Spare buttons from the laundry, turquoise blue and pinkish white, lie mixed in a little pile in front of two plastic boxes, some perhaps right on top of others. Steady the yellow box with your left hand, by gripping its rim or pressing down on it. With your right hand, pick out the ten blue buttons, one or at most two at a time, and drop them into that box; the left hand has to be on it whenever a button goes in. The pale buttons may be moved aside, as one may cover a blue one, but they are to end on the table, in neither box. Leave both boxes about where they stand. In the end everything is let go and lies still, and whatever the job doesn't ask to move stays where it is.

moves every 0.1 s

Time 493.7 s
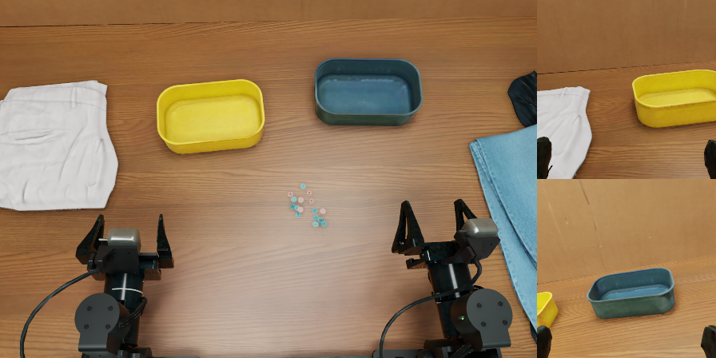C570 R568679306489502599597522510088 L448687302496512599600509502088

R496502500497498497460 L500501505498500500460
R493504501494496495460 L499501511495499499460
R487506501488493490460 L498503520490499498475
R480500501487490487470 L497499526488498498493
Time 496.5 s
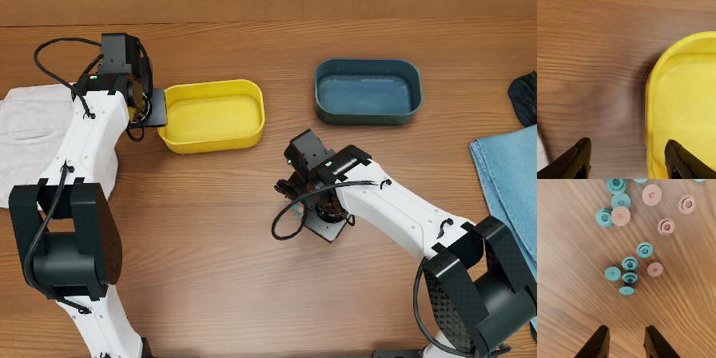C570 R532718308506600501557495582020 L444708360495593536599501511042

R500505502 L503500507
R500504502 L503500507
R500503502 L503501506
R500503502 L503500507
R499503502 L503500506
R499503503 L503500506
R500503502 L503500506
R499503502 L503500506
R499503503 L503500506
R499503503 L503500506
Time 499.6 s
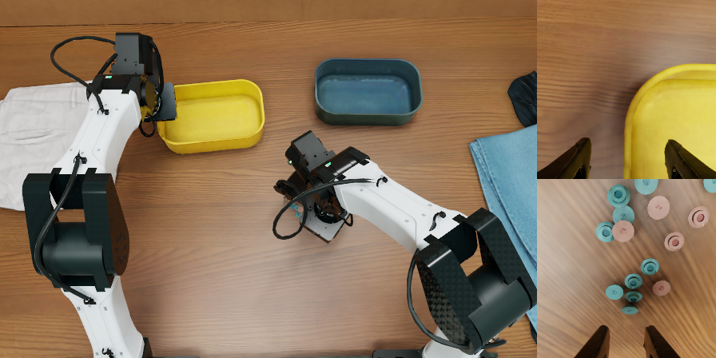C570 R531723309503600500558498581020 L447712366495591542599500511042

R502506498 L500524488495501500500
R503505498 L500521488495501500500
R502503498 L500517488495501500500
R502503498 L501514488496501500500
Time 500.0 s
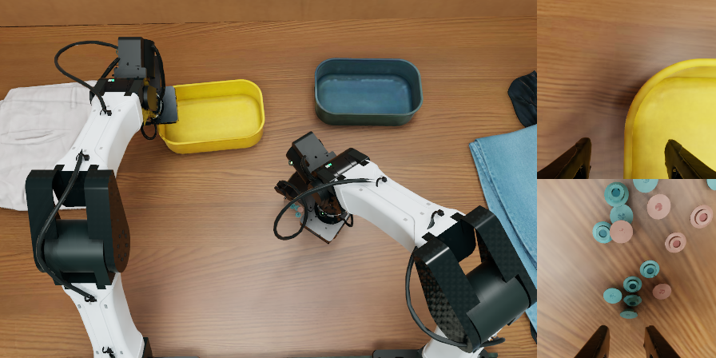C570 R531724309503600500558499581020 L447715366495591541599500511042

R501502498 L500513488496501500500
R502502498 L500513488496501500500
R502502498 L500512489496501500500
R501501498 L500512489496501500500
R501501498 L501512489496501500500
R501501498 L501512489496501500500
R501501498 L500512489496501500500
R501501498 L500512489496501500500
R501501498 L500512489496501500500
R501501498 L500512489496501500500
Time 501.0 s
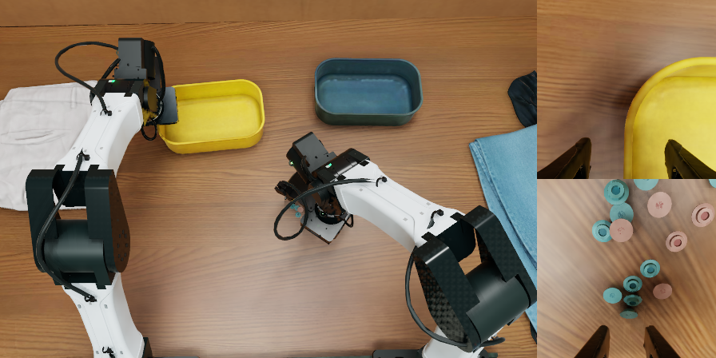C570 R531724308503600499558499581020 L447715365495591541599500511042

L501512489496501500500
L500509491496501500500
L500505494
L501504495
L501504495
L500504495
L500504495
L500504495
L501504495
L501504495
L501504496
L500504496
L500504496
L500503496
L500503496
R500505500499505501500 L501503496499501500495
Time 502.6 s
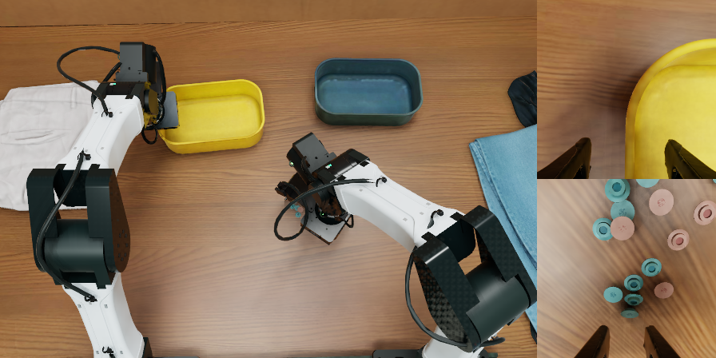C570 R532724308503600499558499581020 L447717364495592539599500511041

R501511501499509502500 L500503496499501500495
R501513501499509502500 L500503496499501500494
R501512500499507501500 L501501498499501500494
R500507501500505500500 L501501498499500500494
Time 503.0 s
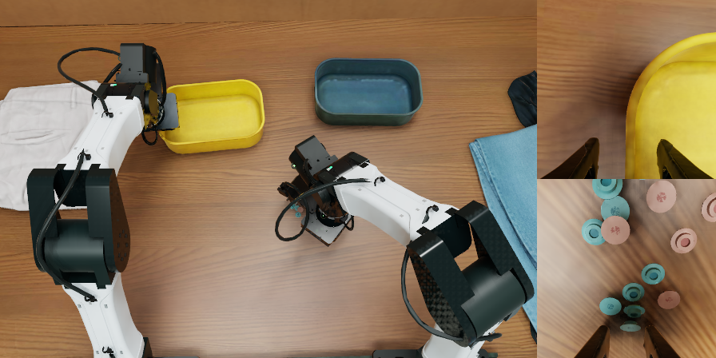C570 R532728308502600498562501578020 L447718363495592538599501511032

R499503502500504500500 L500501498500500500494
R499502502500503500500 L500501498500500500494
R499502502 L500501498499500500494
R499502502 L501500499500500500494
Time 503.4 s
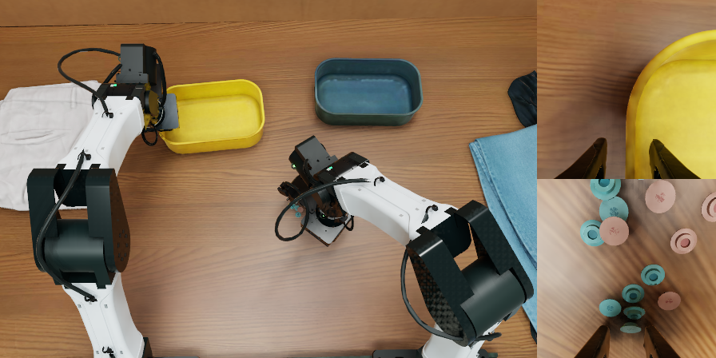C570 R532728308502600498563501578020 L447718363495592538599501511023

R499502502 L500500499500500500494
R499502502 L500500499500500500494
R499502502 L500500499500500500494
R499502502 L501500499500500500494
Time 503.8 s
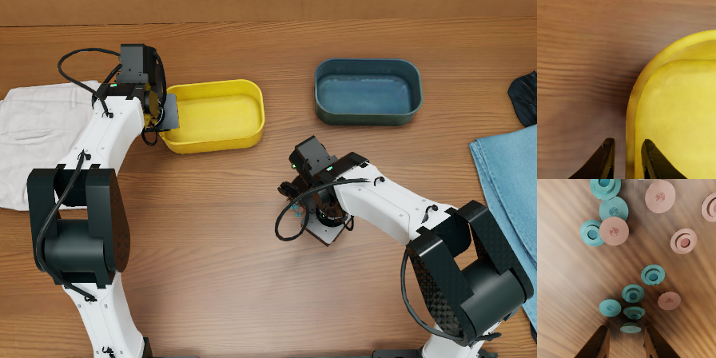C570 R532728308502600498563501578020 L447718363495592538599501511014

R499502502 L500500499500500500494
R499502502 L500500499500500500495
R499502502 L500500499500500500495
R499502502 L500500499500500500495
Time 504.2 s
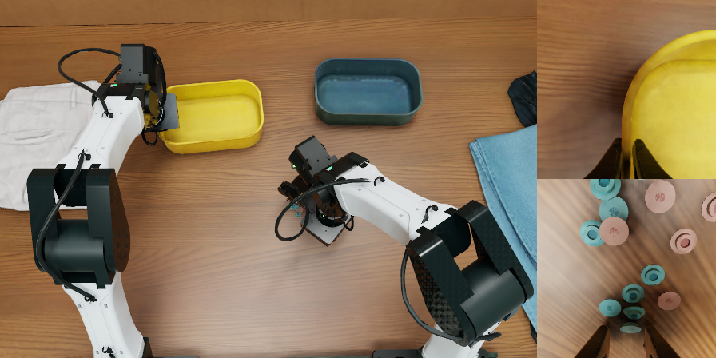C570 R532728308502600498563501578020 L447718363495592538599500511004

R499502502 L500500499500500500495
R499502502
R499502502
R499502502 L500500498499501500507
R497492505504503502500
R495481509507503505500
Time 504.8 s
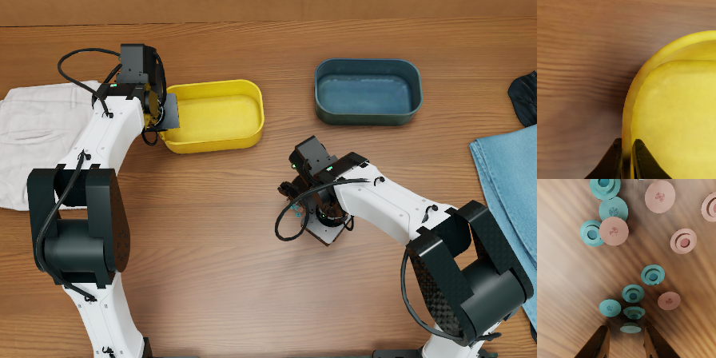C570 R532728308502600498563501578020 L447718363496592538599500511004

R494477504503502502500
R493474499500502500500
R495484503
R496495512504502502500
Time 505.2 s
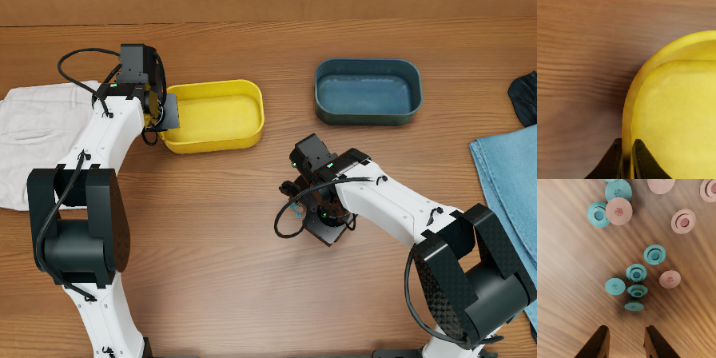C570 R533725306503600495563502577020 L448718363496592538599500511004

R496501511504502502500
R496505508503501502500
R498507505
R500509502
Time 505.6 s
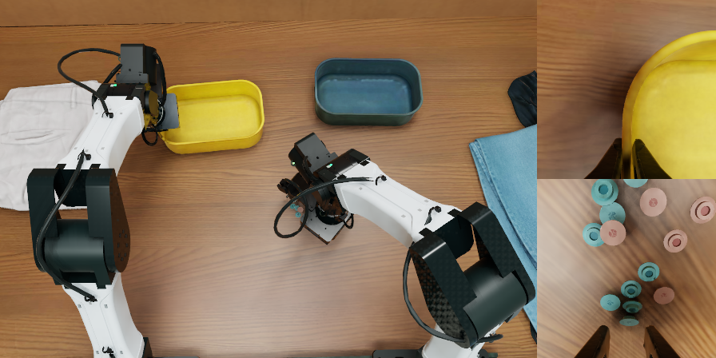C570 R531726308502600498563501577020 L448718363496592538599500511004

R500506501
R500503501
R500502502
R500501502
R500501502
R500501502
R500501502
R499501503
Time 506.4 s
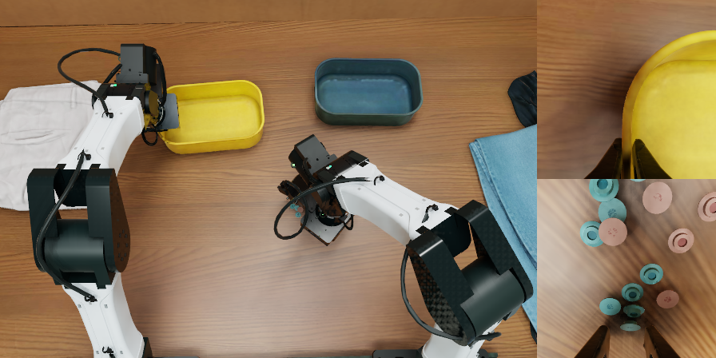C570 R532727308502600497563501577020 L448718363496592538599500511004

R499501502
R500501502
R500500502
hold
R500500502
R500500502
R500500502
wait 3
R499500501500501500495
R499500501500501500495
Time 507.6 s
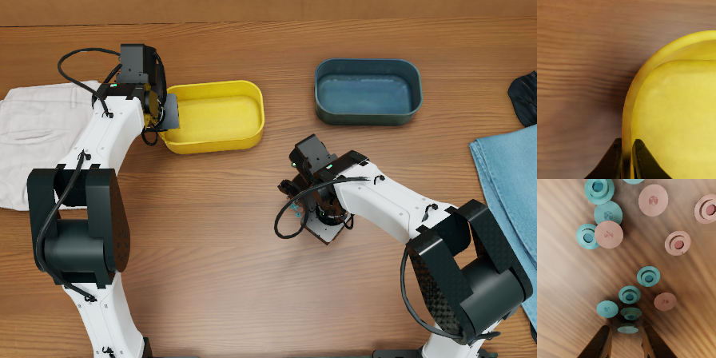C570 R532727308502600498564501577017 L448718363496592538599500510004

R499500501500501500494
R499499501501501500494
R496486505505501503495
R494473509509500506495
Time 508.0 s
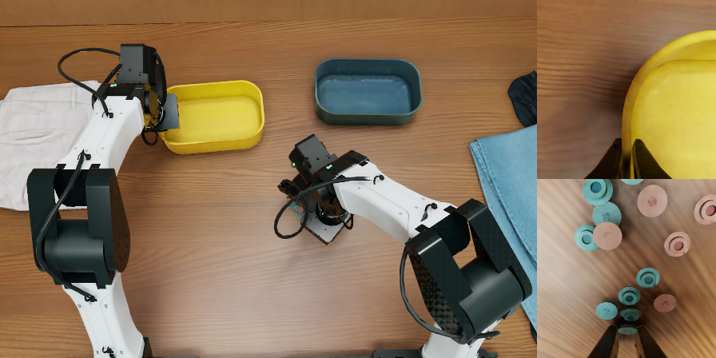C570 R532727309501600498564501577010 L448718363496592538599500510004

R482464523512503508495
R471459536515506511495
R460456551516509513495
R453454556517510514507
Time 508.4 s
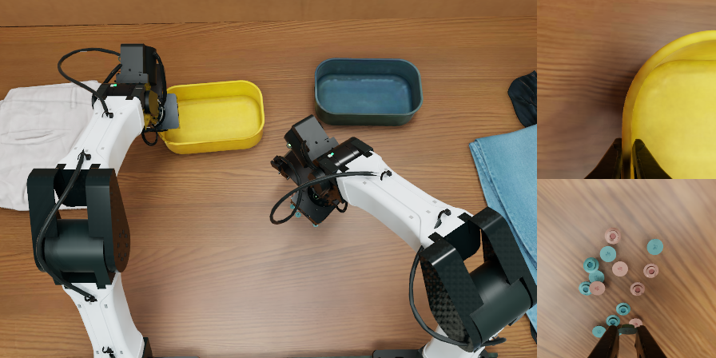C570 R524717320491599513569497573010 L448718363496592538599500510004

R450458557516511514500
R450463554514511513500
R447469553514511513500
R444473554515511513500
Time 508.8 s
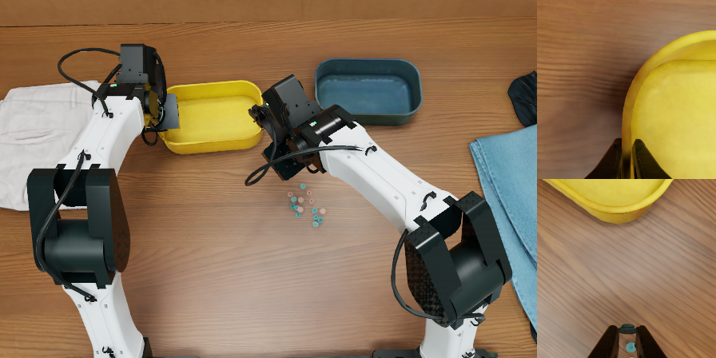C570 R508707340479593530577496564010 L448718363496592538599500510004

R444480554515512513500
R444485554515513512500
R445488554515513512500
R445488554515514512500
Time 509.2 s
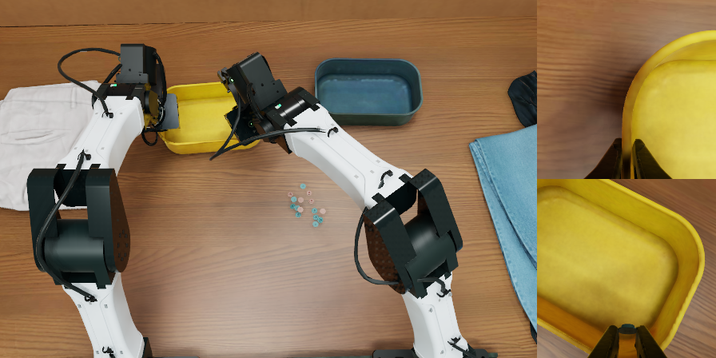C570 R490705360470583547584499555010 L448718363496592538599500510004

R458498545512510512500
R471508535509507512500
R486515519504503508500
R493516510501500506500
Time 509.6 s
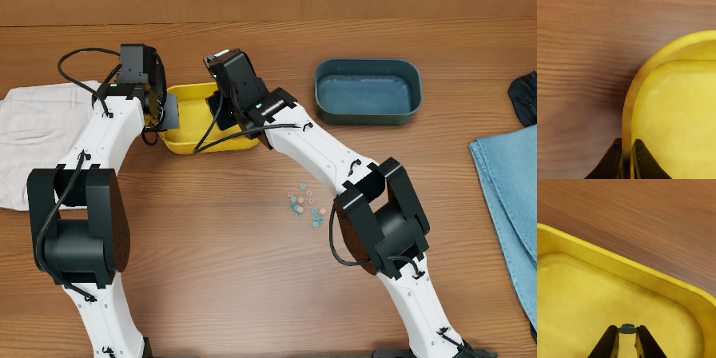C570 R480710370464574556586504550010 L448718363496592538599500510004

R498510505500499505500
R502511502499499503500
R503512499
R501509498
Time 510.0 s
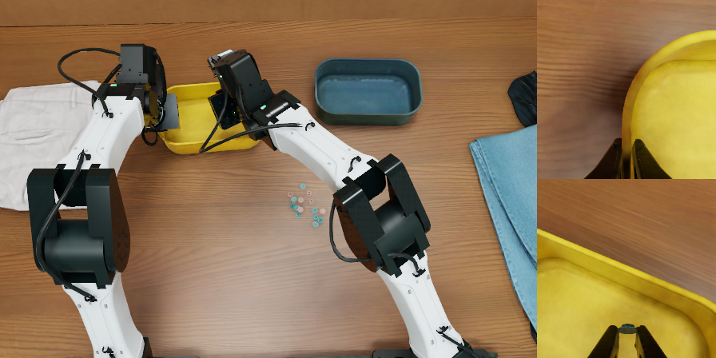C570 R481712372461573556586507551010 L448718363496592538599500510004

R500507498
R500505499
R500504499
R500504499
R500504499
R500504499
R500504499
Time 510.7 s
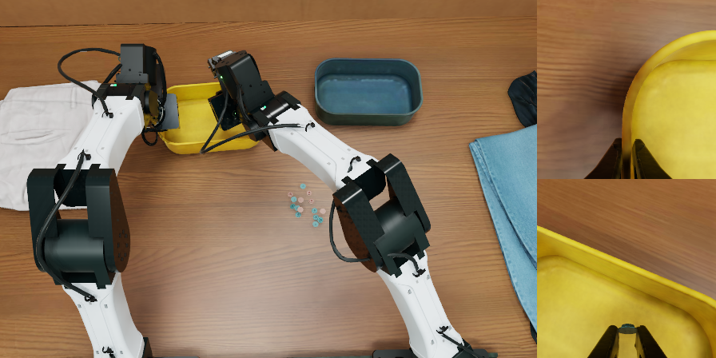C570 R481712371460573556586507551010 L448718363496593538599500510004

R500504499
R500503499
hold
hold
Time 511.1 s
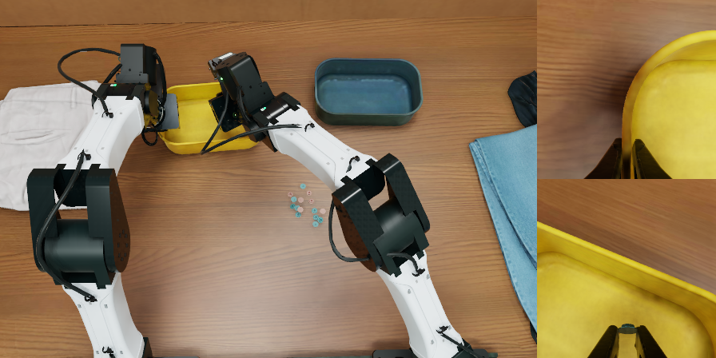C570 R481713371461573555586507551010 L448718363496593538599500510004

hold
hold
R500499500500500501514
R500499500500500501508
R499478501503500503500
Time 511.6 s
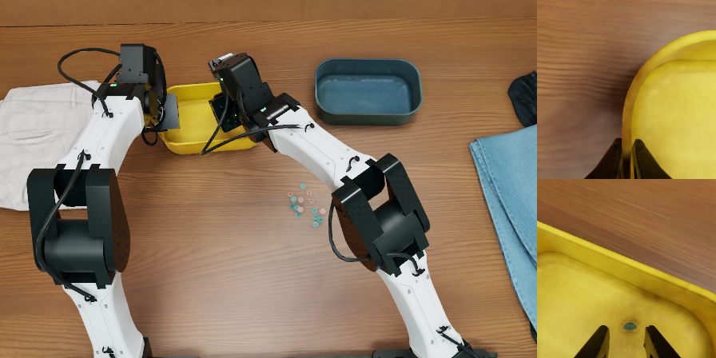C570 R481714371461573555586507551020 L448718363496593538599500510004

R498455503506500505500
R511448488502500501500
R523441474497501497500
R536444460492502492500
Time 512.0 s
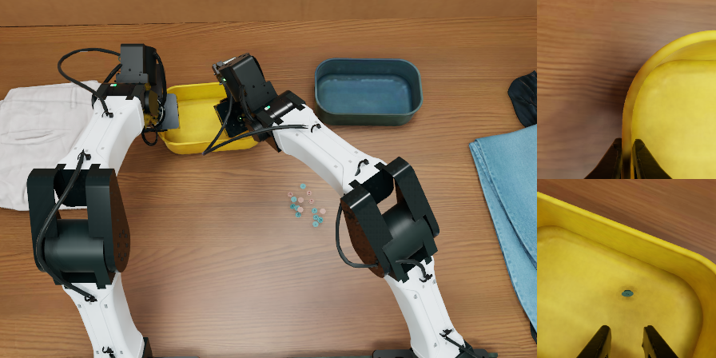C570 R486710364466580549586506550018 L448718363496593538599500511004

R542451456490504490500
R547469453486504486500
R550482452485505484500
R551487453485506483500
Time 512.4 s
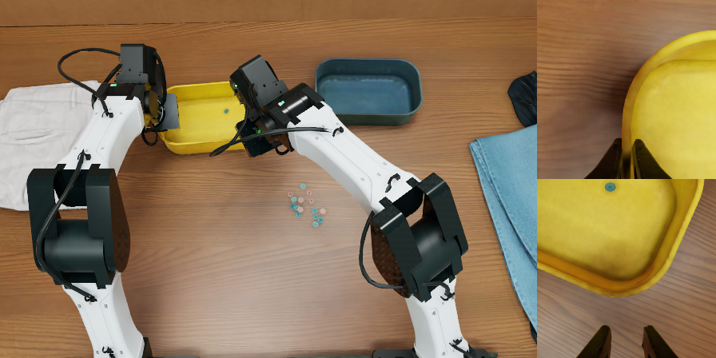C570 R501707345484595528588501548018 L448718363496593538599500511004

R551486453485506482500
R546496461486505485500
R542509467487504488500
R531521481490503494500
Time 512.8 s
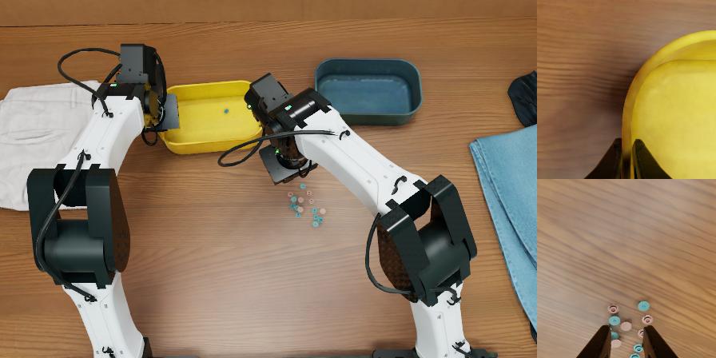C570 R516713330502600507589495545018 L448718363496593538599500511004

R520525491492502498500
R510521498495501501500
R504521500496499502500
R502517498496498501500
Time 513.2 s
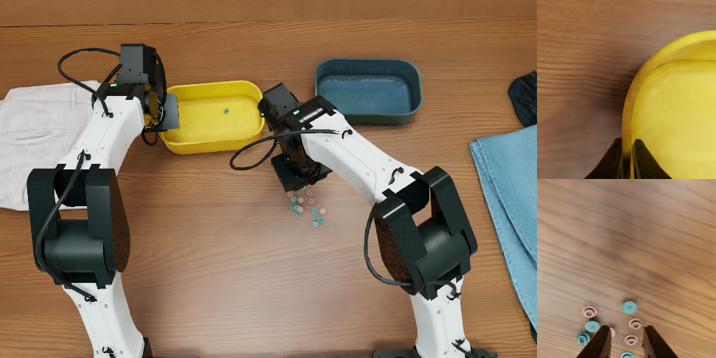C570 R520720329504600502591496542018 L448718363496593538599500511004

R501511498497498501500
R501505499498498502500
R501502500
hold
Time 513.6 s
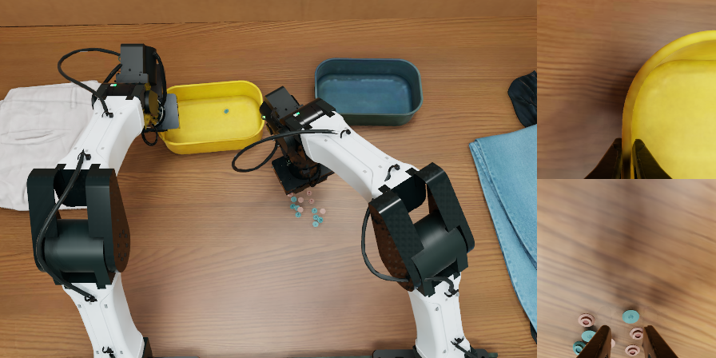C570 R520724329503600499590497543018 L448718363496593538599500511004

hold
hold
hold
R502504499499497501500
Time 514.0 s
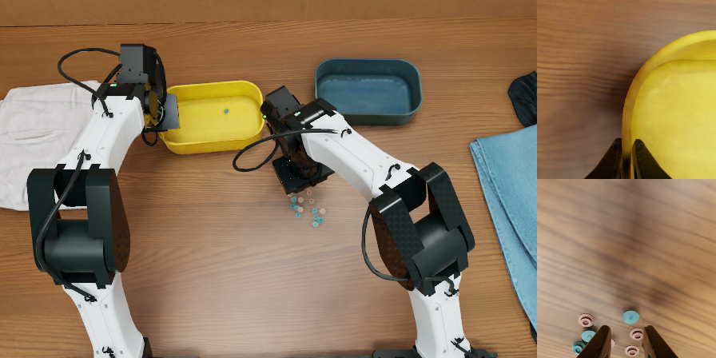C570 R520724329502600499590498543018 L448718363496593538599500511004

R503509499499495501500
R503510498499496501500
R502510498499497501500
R500506499
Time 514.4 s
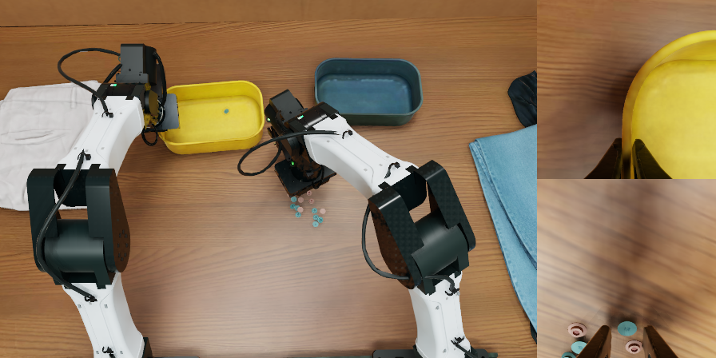C570 R521727329501600498589500546018 L448718363496593538599500511004

R500502499
hold
hold
hold
R500499500500500500495
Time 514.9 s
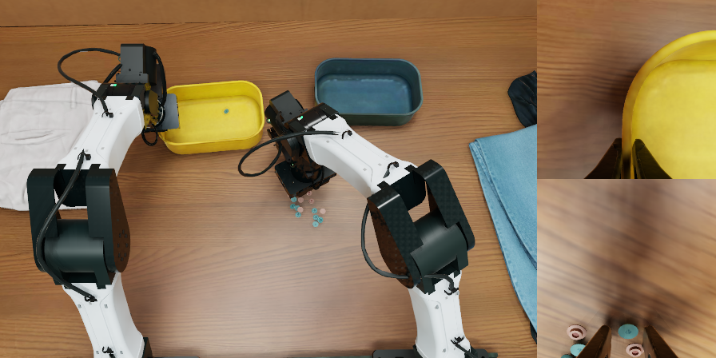C570 R521727328501600498588500547017 L448718363496593538599500511004

R500499500500500500495
R500500500500500500494
R500500500500500500495
R498483504504500502495
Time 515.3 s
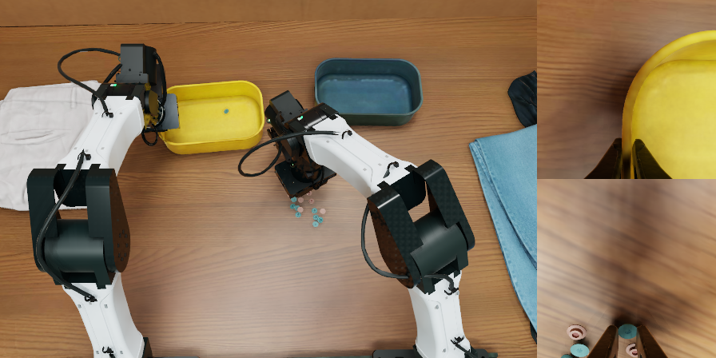C570 R521727328501600498588500547010 L448718363496593538599500511004

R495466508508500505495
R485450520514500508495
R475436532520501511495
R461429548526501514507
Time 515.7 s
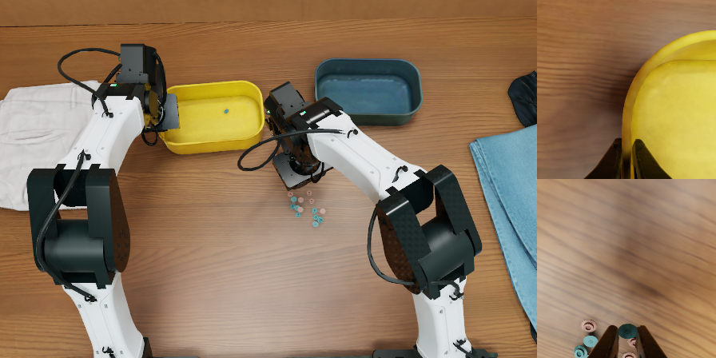C570 R518720334495600507588501547006 L448718363496593538599500511004

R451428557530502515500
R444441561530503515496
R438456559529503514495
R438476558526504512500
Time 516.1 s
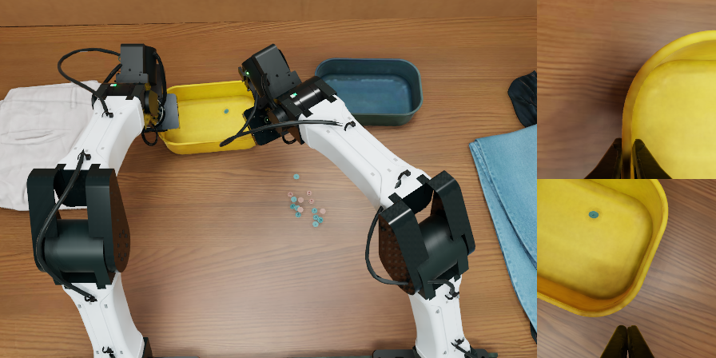C570 R499703356476589540588502547000 L448718363496593538599500511004

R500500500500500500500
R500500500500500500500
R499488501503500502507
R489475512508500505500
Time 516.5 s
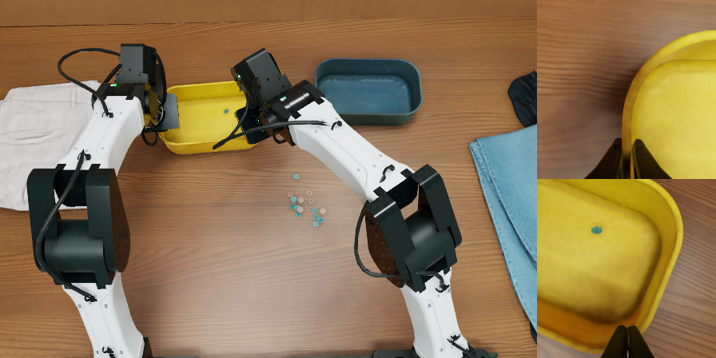C570 R498708357477589540588502547000 L448718363496593538599500511004

R493480505504500503500
R493480504504500503500
R493480504504500503500
R493465504506500503517
R493451504508500505517
R504450490500504500510
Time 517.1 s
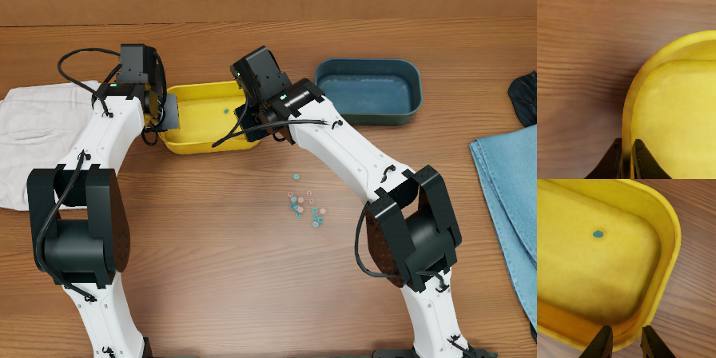C570 R497707357477588540588502547017 L448718363496593538599500511004

R516452475492508495500
R523459466489514493500
R526469464490517492500
R528489464488518492500
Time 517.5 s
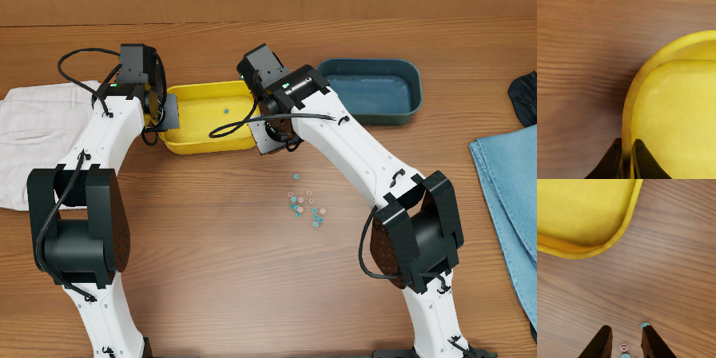C570 R508704343494598518593499537017 L448718363496593538599500511004

R527503468488518492500
R519514479491513496500
R512521489493508499500
R507519498496505501500
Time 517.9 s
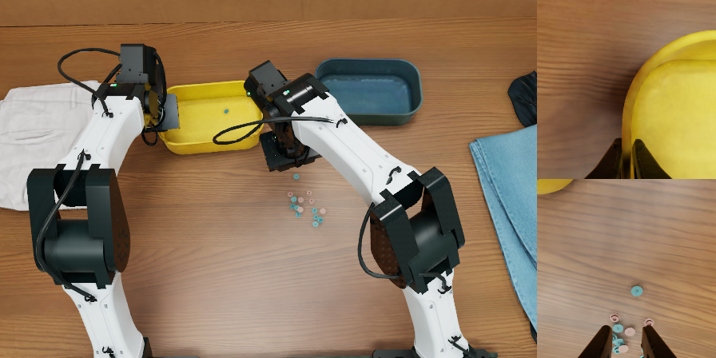C570 R514711336502600506596497528017 L448718363496593538599500511004

R504517502497504502500
R502516500497502501500
R501513498497502500500
R500508499
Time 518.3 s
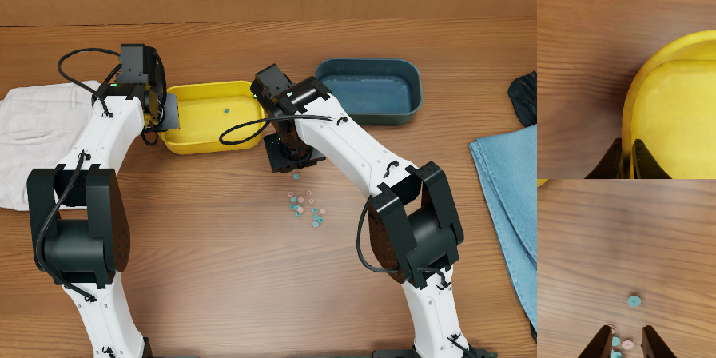C570 R515716336501600503596498526017 L448718363496593538599500511004

R499504500
R500503500
hold
hold
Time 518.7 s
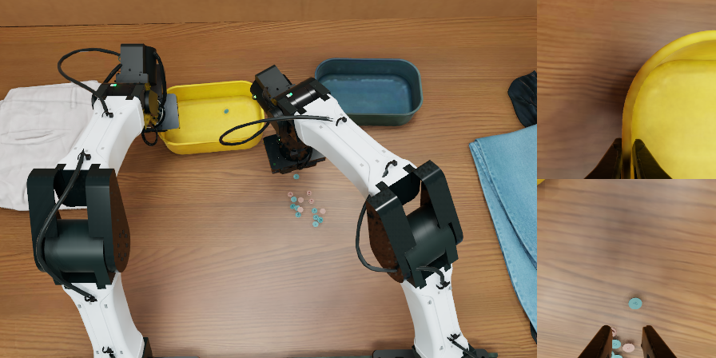C570 R515717336501600503596499526017 L448718363496593538599500511004

hold
hold
R504516497497501500500
R509532493494501499500
R509531492494501499500
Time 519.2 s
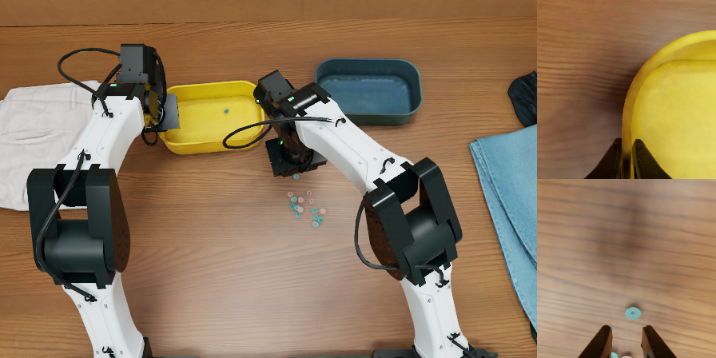C570 R517723335501600500597499525017 L448718363496593537599500511004

R505521494495500499500
R500508498
R497504501
R498503500
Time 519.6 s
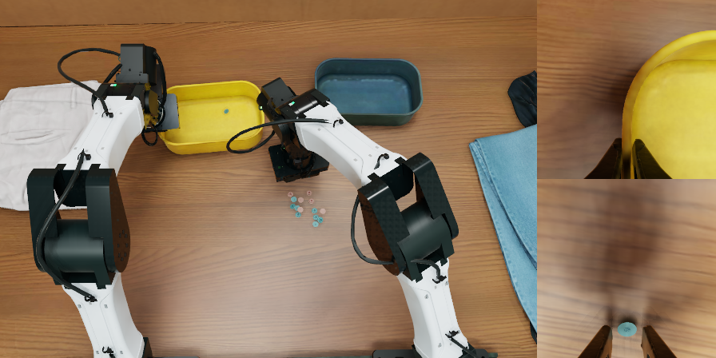C570 R518727334501600498597499524017 L448718363496593537599500511004

R499502499
hold
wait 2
R499501499500499500495
R499501500500499500495
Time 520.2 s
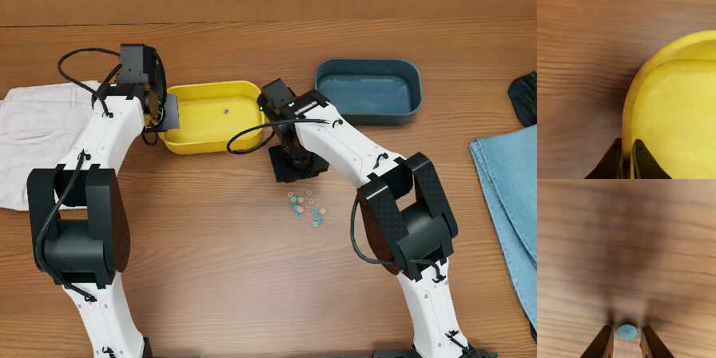C570 R518727334501600497597499524014 L448718363496593537599500511004

R499501499500499500495
R500501499500499500495
R497482503505499503495
R495465507509499505495
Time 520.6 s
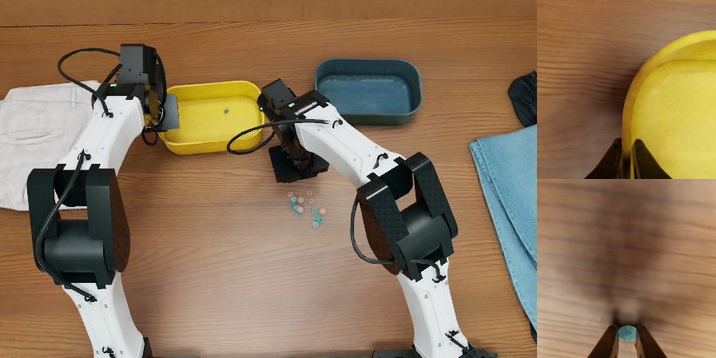C570 R518727334501600498597500524010 L448718363496593537599500511004

R488448516515497507495
R480432526520496509495
R466427540527493511507
R455427550532492512500
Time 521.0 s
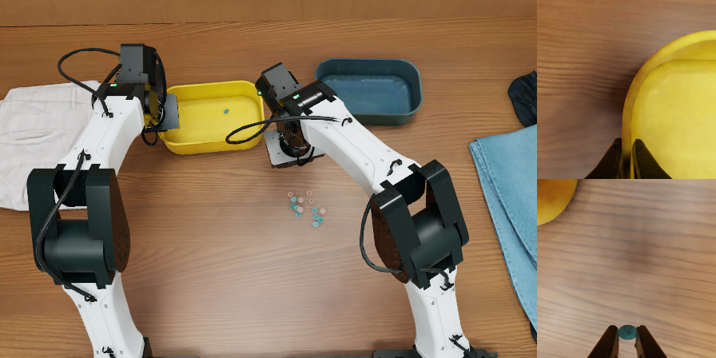C570 R512716342492599514596504527010 L448718363496593537599500511004

R447441555534491510500
R443454554533491508500
R442468555531492507500
R446486553528492505500
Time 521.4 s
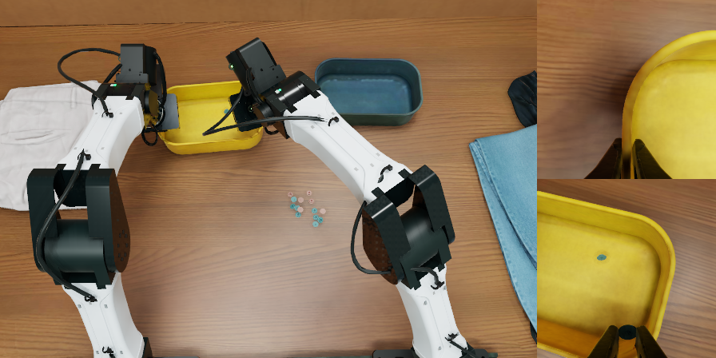C570 R492703363475585547593507537010 L448718363496593537599500511004

R461506542521493504500
R473514532516492504500
R487515518509493503500
R495518505503493502500
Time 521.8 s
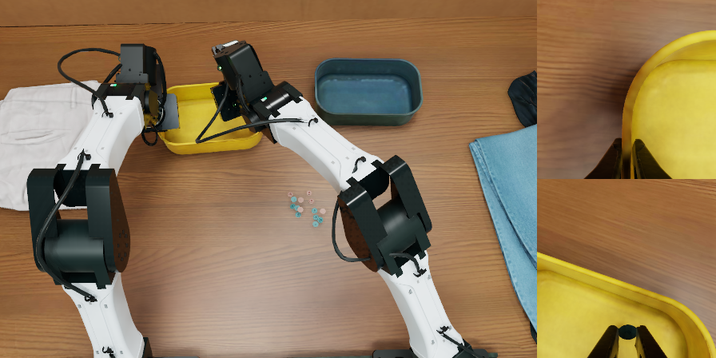C570 R483708373466573559589506544010 L448718363496593537599500511004

R501518499500494501500
R503515500499496501500
R502509500499497501500
R500505500
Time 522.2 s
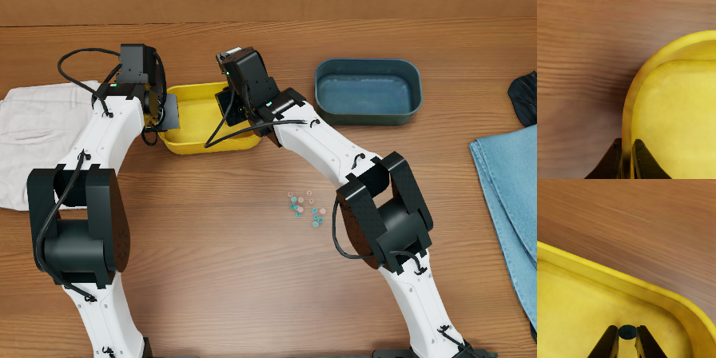C570 R484713373463573557588508547010 L448718363496593537599500511004

R499503499
R500502499
hold
hold
